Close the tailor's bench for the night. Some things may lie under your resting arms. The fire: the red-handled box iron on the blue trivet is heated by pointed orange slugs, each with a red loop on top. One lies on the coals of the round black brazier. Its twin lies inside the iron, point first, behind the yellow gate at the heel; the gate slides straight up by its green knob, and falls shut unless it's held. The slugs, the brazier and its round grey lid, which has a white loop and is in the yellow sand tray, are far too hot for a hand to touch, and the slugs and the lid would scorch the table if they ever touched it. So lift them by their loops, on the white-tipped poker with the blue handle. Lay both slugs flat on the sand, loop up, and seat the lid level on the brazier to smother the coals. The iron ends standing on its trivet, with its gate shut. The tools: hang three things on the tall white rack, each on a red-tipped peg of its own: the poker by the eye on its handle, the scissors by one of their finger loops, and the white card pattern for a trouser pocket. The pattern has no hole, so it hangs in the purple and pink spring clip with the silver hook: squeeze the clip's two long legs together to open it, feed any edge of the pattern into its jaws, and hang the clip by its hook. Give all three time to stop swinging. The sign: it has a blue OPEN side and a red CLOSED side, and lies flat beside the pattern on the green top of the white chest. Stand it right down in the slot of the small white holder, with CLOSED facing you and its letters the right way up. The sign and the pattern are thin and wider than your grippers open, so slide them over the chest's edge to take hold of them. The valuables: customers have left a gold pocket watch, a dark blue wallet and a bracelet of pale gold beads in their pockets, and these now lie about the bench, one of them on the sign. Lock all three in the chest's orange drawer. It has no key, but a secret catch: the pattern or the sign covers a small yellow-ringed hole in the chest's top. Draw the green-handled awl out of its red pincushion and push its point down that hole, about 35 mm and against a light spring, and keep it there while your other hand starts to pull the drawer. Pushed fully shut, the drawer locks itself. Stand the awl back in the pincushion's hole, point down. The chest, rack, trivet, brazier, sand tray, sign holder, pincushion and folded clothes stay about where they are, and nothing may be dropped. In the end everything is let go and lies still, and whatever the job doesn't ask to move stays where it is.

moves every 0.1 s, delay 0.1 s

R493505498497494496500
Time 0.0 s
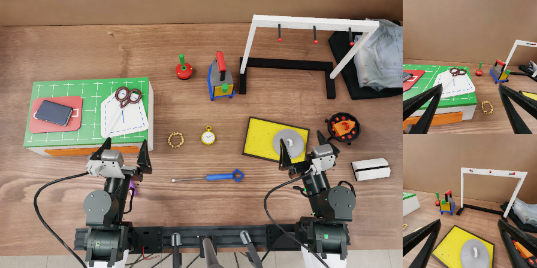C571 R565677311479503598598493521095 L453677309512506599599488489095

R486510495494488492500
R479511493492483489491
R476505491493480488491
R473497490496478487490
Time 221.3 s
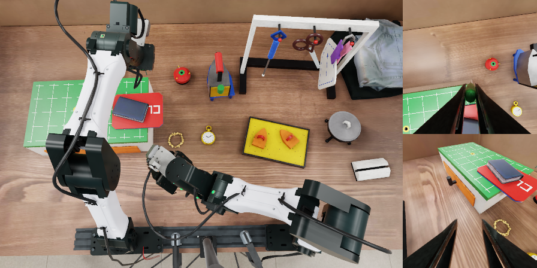C571 R466697299428553544551499586040 L458680369504589546599502488016

R469506499500501502500 L474469485506498499490
R468506499501501502500 L475469485506498499490
R464506500501501502500 L474472483506498499490
R457508498501500502500 L469473479506497499490
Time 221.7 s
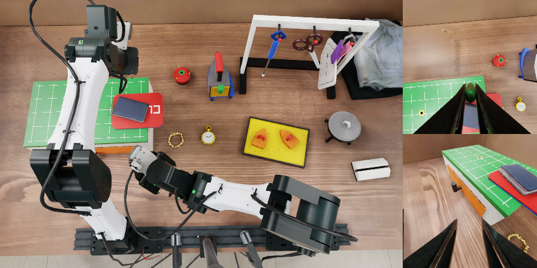C571 R454700299426552543550499587040 L448676363501588547600502494016

R468507498 L475474484506498499490
R469507498500501502500 L476475484506499499490
R465506499500501502500 L474478482506499499490
R458509498500500502500 L468480479505498499490
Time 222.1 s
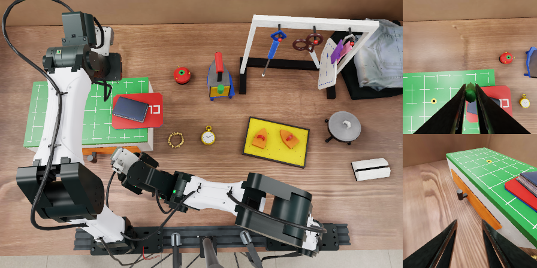C571 R441701299424550543549499587040 L438674357499588547600502499016

R469510496 L475479484506499499490
R475515502 L476481484506499500490
R477516508 L475484482506499500490
R474518512 L468485480506498500490
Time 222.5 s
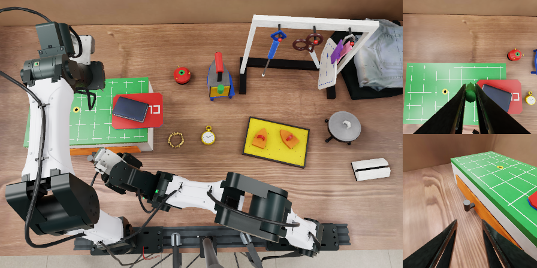C571 R430703299423547542547500588040 L428673350497588547600501504016

R483517509 L476482487507499500490
R492513505 L477484488507500501490
R498508502 L477487488507500501490
R500506502 L473489486507499501490
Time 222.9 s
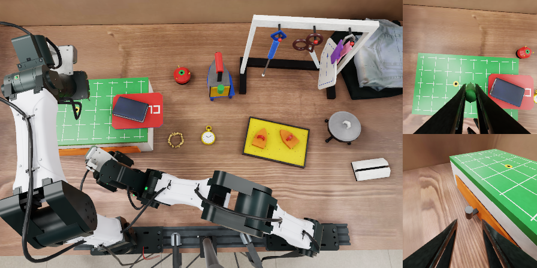C571 R424706301423548542547500588040 L418674344495588546600501509016

R501507502 L476488488507499501490
R501508501 L488485494507501501490
R501508501 L494489498507502501490
R501507501 L497492501507503501490
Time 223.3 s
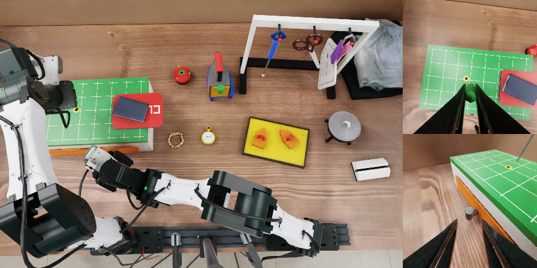C571 R424706301423548542548500588040 L410676339493588546599500513016

R501505501 L496495500506502501490
L496494501506501501490
L497491501506501501490
L497490502507501502490
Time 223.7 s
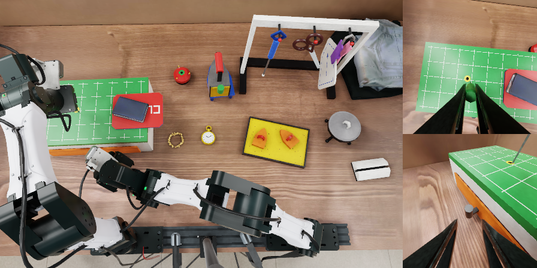C571 R424708301423549542548500588040 L409680338494588546599500513016

L497489502507502502490
L497492501505501501490
L496493501504501501490
L496493501504501501490
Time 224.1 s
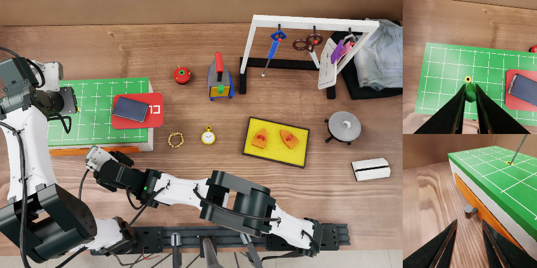C571 R424707301424549542548500587040 L409681338494587549599500513016

L497493501504501501490
L497493501503501501490
L497493501503501501490
L497493501503501501490
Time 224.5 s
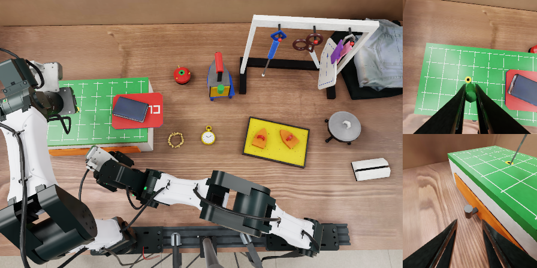C571 R424707301424549542548500587040 L409681338494587550599500513016

L498493501503501501490
L499494501
L500494501
L501494501
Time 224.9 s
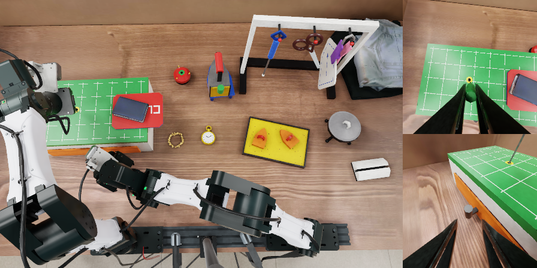C571 R424708301424549542548500587040 L408681338494586550599500512016

L501494502
L501495502
L501497502
L501498501
